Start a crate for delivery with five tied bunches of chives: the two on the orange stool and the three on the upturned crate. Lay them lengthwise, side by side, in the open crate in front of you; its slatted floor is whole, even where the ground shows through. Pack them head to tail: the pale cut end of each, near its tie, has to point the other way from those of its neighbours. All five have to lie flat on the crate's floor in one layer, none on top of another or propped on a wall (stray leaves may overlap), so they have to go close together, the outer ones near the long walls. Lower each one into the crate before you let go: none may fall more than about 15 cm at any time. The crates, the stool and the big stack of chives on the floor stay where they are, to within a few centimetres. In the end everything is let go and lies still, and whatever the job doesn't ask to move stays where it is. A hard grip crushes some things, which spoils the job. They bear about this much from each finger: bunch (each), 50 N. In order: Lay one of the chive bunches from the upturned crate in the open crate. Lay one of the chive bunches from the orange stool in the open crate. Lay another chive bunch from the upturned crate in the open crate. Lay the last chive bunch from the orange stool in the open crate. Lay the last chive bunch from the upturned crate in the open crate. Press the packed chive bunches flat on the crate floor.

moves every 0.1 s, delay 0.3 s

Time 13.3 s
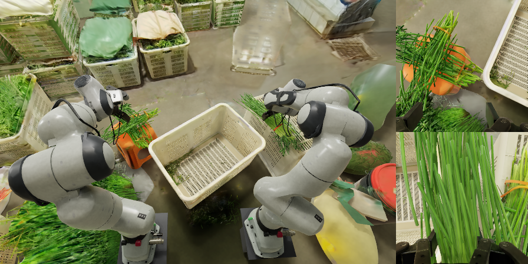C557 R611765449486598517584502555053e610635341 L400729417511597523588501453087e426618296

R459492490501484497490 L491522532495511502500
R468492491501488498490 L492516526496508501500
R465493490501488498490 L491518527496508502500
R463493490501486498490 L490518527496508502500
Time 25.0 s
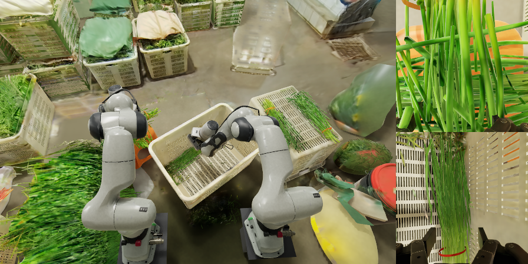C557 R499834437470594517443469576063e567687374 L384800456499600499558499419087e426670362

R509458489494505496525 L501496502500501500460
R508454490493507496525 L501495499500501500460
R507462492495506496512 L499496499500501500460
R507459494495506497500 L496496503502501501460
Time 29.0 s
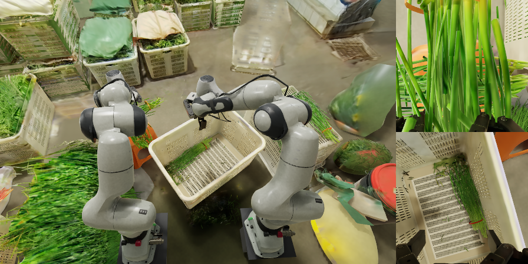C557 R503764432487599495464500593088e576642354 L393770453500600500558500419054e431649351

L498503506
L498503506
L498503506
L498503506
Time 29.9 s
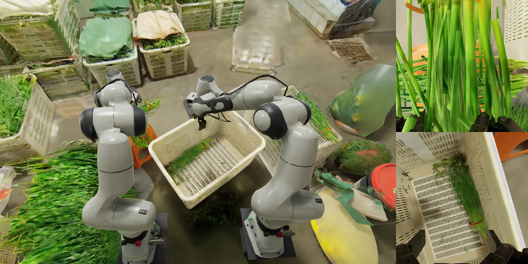C557 R503765433486599494465500594088e577642354 L394770453500600500558500419054e431649351

R548493491502508501500 L540487470
R551491489502508501500 L543490466
R544491488502506500500 L536491468
R546490488502507500500 L539492468
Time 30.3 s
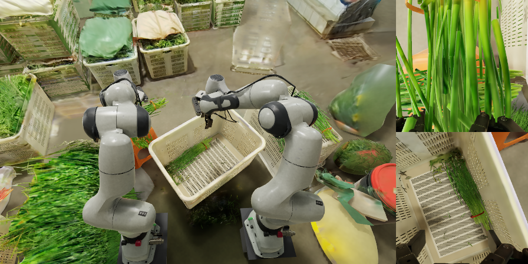C557 R514766437484599495474501597088e581642354 L404769453499600500558501418054e435646349

R547491489502507500500 L540491467
R551491489501508500500 L544491466
R544492489501506500500 L537491470
R546492490502507500500 L538491469
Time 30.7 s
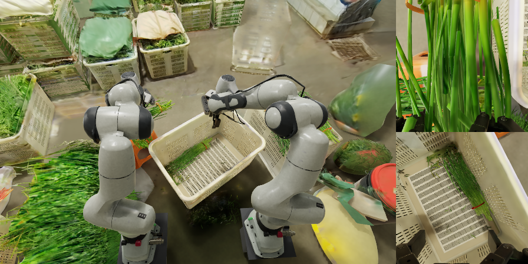C557 R526766438482598496482500598088e586638351 L414768448499600500558501418054e439642345

R547492490502508500500 L539491468
R551492490502509500500 L542492466
R544493490502507499500 L536492470
R546493490502507499500 L537491469500499498490
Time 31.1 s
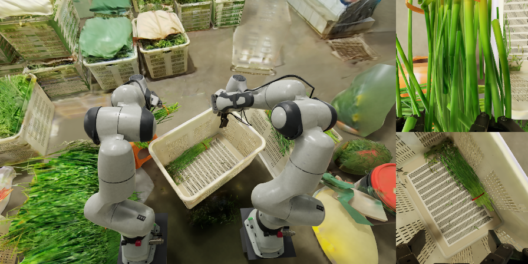C557 R538765438480598498490500600088e590636348 L426768443499600500558501418054e442638341

R547493490502508499500 L538491469
R552492490502509500500 L541491467
R545492490502507499500 L534491471
R547492490503507499500 L536491470
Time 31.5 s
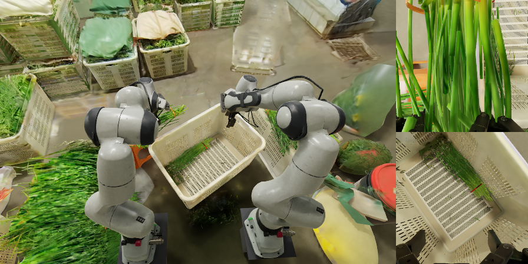C557 R549764439479598499499500600088e594634345 L437768437499600500558500419054e445635337

R548492491503508499500 L537491469
R552493491503509499500 L541491467
R545493490502507499500 L534491470
R546493490502507499500 L535491470
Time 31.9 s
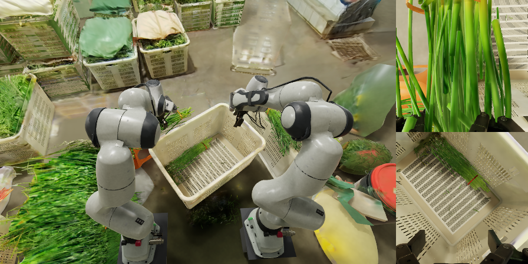C557 R560764440477597501506500600088e597633343 L446768433499600499559500419054e447634334

R547493490502508499500 L536491469
R551492490502509499500 L539491468
R543492490502507498500 L532491471
R545492490502507498500 L534491470
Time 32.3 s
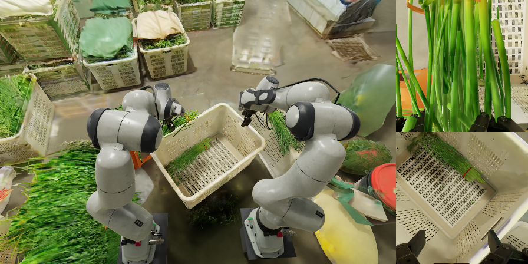C557 R573763441476597504516499599088e600632341 L459768428499600499559500419054e449632331

R546492490502508499500 L534491470
R550492490502509499500 L538491468
R542492490502507499500 L531491472
R544492491502507499500 L533491471
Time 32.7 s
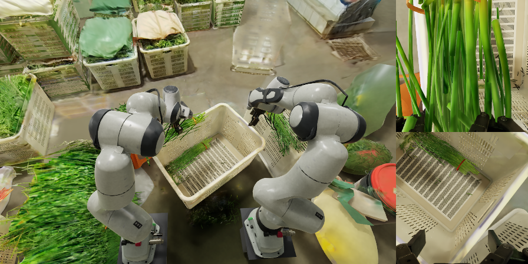C557 R586763441476597507524499597088e603632340 L470768423499600499559500419054e452630328

R544491493502508499500 L533491471
R549491494502509499500 L537491469
R541491495502507499500 L530491472
R543490496503508499500 L531491471
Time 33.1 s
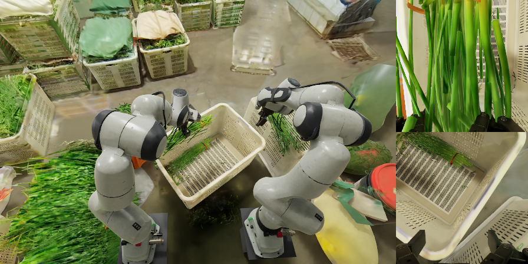C557 R598763441476597509532499595088e606631338 L481768417499600499559500419054e454630326

R544491497503508500500 L532491471
R549491498502509500500 L535491469
R542492498502507500500 L529491473
R543493498502507500500 L531491473
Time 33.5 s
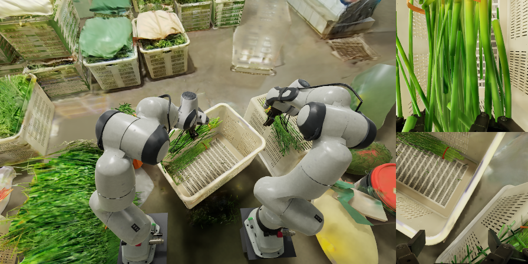C557 R610762441476596512540498592088e609631337 L493768412500600499559500419054e457630324

R543494499502508501500 L532491473
R547496499501509501500 L536491472
R539497499501507501500 L529491477
R541499500501507502500 L531494477501499500490
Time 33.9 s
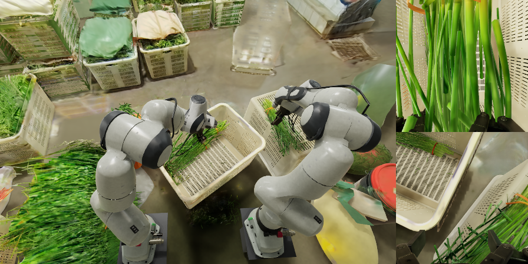C557 R621761442478596516547496588088e611632336 L502768407500600499559500419054e459629323

R542499502501507502500 L532497478
R547499502501508502500 L537501477
R540499502501507502500 L531502482
R541499502501507502500 L529513484499500499490
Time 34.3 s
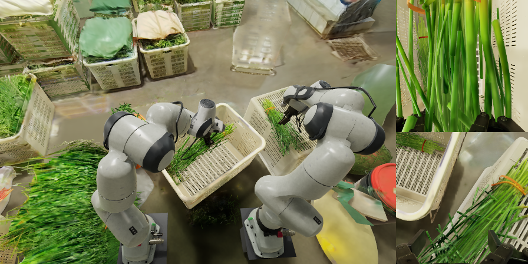C557 R634759442479596519556495583088e614632335 L514768401500600500559500419054e462630321

R543499502501508502500 L526524487497500498490
R547499502502509502500 L527534487496499497490
R539499502501508502500 L523531490496499497490
R541499502501508502500 L520536491495498496490
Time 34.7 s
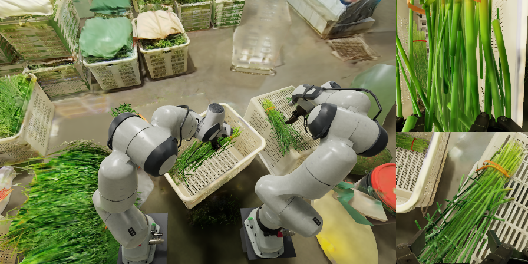C557 R646759443480595522562495578088e618635336 L523769395500600500559500419054e465630320

R543499502501509502500 L516539492494498496490
R548498503501510502500 L513543493494498495490
R540498502501508501500 L510536495494499495490
R542499502501509501500 L509538495494500494490
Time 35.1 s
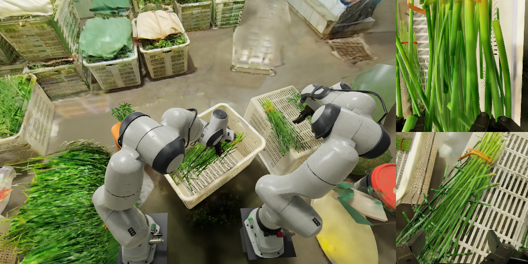C557 R658759443481595525568495573088e622637336 L528779392501600498559498419054e470635324

R543499503501510502500 L508540495494500494490
R547498503501511502500 L508543495494500494490
R540498502501509502500 L507535495495500495490
R540499503501508502500e518515501 L508538494494500494490
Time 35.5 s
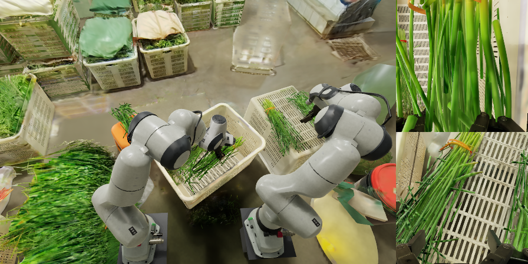C557 R669758444482595527573494568088e625640337 L530789391503600494560494420054e473641329

R540499503501508501500 L510540492493500493490
R544499503501509501500 L511543491492500492490
R536499502501508501500 L510535492493500493490
R535499502500507501500 L510537491492500493490
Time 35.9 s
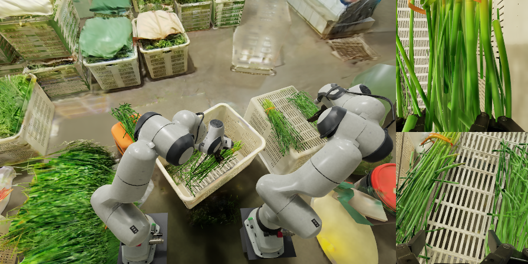C557 R682758445484594530579494561088e630644338 L531802390506599490560488421054e475649336

R535499501500507500500 L512539490492500493490
R537499502500507500500 L514542488491500492490
R532499501500506500500 L513535489492500492490
R531500500500506500500 L512537489492500492490
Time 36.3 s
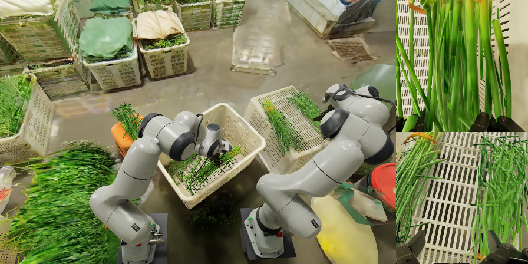C557 R692757446485593533584494555088e634648338 L532814388510598484559481421054e476658343

R530500500500506500500 L512539489492499492490
R531500500500506500500 L513542489491499491490
R526499499499505500500 L512534490492499492490
R524499500499504500500 L512537492494499493490
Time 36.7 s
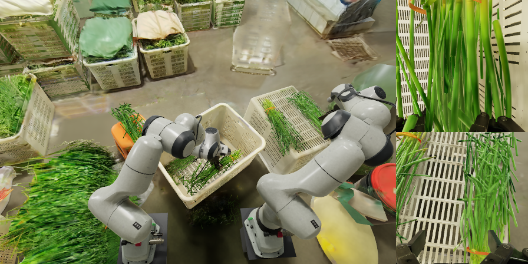C557 R700757447487593535587493550088e637651339 L533826386514597478558474423054e475668350

R523499500499504500500 L511539493496499495490
R524499500500505500500 L511543493497500496490
R521500499499504500500 L511535492498500496490
R519500499499503500500 L510538493498500496490
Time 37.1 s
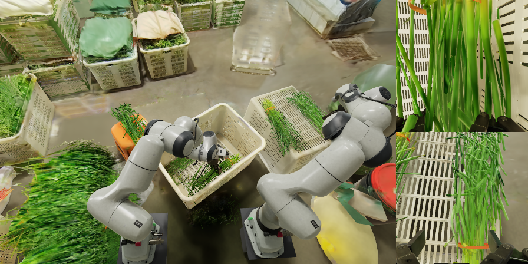C557 R706757447488592536589494546088e639654340 L534838385518595473557468424054e474679355

R518500499499503500500 L510540494499500497490
R517500499499503499500 L509542494499500497490
R515500499499503499500 L509536494499500497490
R512500498 L508534495
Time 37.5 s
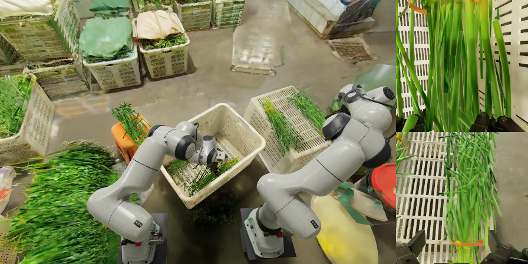C557 R710757447489592537590494543088e641657340 L534849384519594472557466425054e475690356

R510500498 L507529495
R508499497 L507525496
R508499497 L506521496
R507499497 L506517495
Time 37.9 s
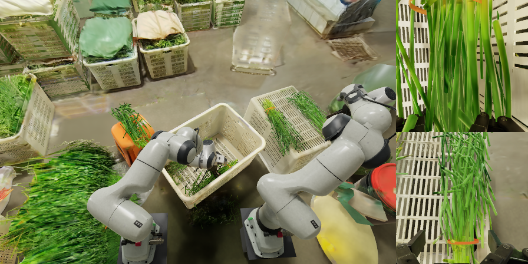C557 R713757448490592538591493541088e642659341 L535860384520594472557466426054e476701356

R507499497 L505514494
R507500497 L505512494
R507500497 L504511493
R507500497 L504510493
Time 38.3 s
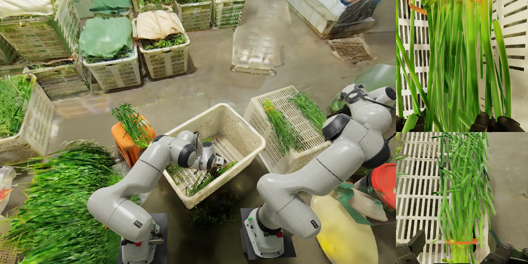C557 R714756448490592538591493541088e642659341 L535867384521594473558466426054e476707356

R505501498 L503510493
R503501499 L503508493498502499490
L503505493498503499490
L502502492498503499490
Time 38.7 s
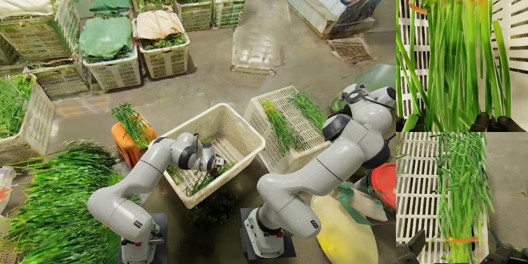C557 R715756447490592537591494540088e642660341 L536870385521594473558466426054e476711355

L502500491498503500490
L502499491498502500490
L502499491498502500490
L501499492
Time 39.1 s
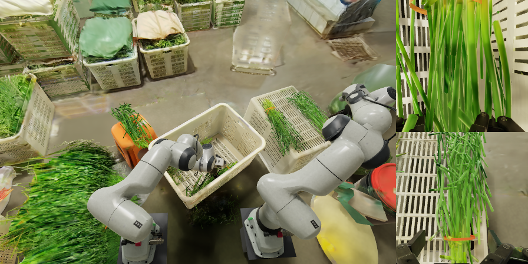C557 R716757447490592537591494540088e642660341 L536872385522594473557466426054e476713355

L500499494
L500499497
hold
hold
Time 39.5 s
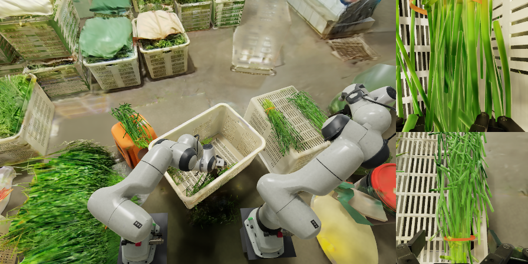C557 R716757447491593536591493540088e642660341 L537872384521594472556465425054e476713354

hold
R495508512502501501500 L499499500499500500514
R492517524504501501500 L499499500499500500511
R489525535506501502500 L499499500500500500511
R491522533507501501500 L500499501500500499506
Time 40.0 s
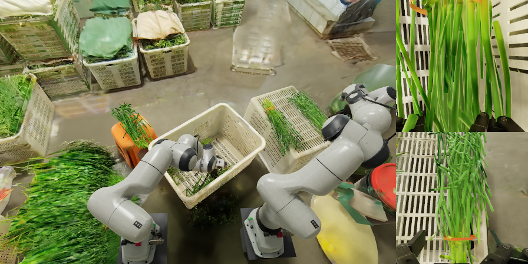C557 R716757447491593536591493540088e642661342 L537872383521594471556465425054e477713354

R492524537508501502500
R493524539509502502500
R492524543510502503500 L499500498
R494518536509502503500 L499500498
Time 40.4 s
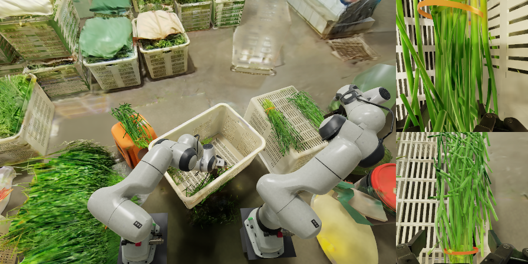C557 R712763453490592538591493541088e642665344 L537872383521594471555465425065e477713354

R494523534509502503500 L497492500
R496528532509502503500 L495483503
R496529530509502503500 L494477504
R498536525508502502500 L492466505
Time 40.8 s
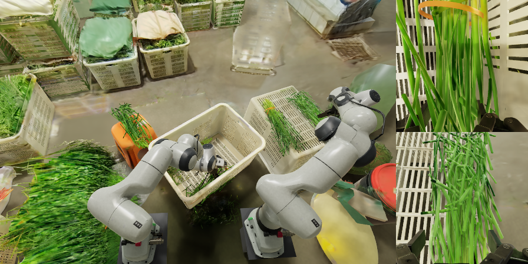C557 R709770462489590542591492540088e643673348 L537872384521593471555464425065e476713355

R500541519507502502500 L491459504500500501500
R501533515506501501500 L491463501e499459504
R502524512506501501500 L491458499501500502500
R503516511506500501500 L490455498502500503500
